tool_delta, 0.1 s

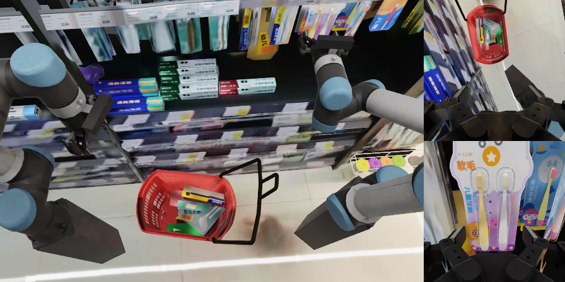R 332 709 720, 7 21 97, 100 0 -7, 85. L -313 700 356, 1 100 0, -27 0 -96, 85. Camera 1024, -1 90 44, 100 1 0

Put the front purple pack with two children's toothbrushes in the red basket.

R504497517500500500500 L500500500
